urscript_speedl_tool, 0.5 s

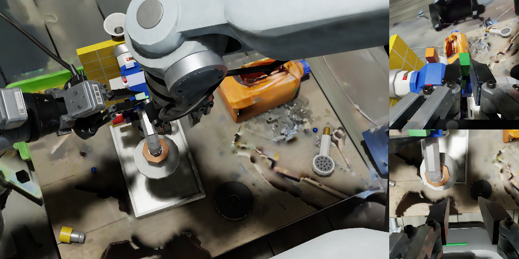R -23 653 273, -1 100 7, 93 -1 36, 34. L -89 658 327, 77 49 41, 30 29 -91, 10. Camera 984, 0 92 38, 100 0 0

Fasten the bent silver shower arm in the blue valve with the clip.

speedl(in_tool([0.000, 0.000, 0.000, 0.00, 0.00, 0.00]), a=5) # right
rq_move(169) # right
speedl(in_tool([-0.022, 0.001, 0.013, 0.00, 0.00, 0.00]), a=5) # left
rq_move(255) # left
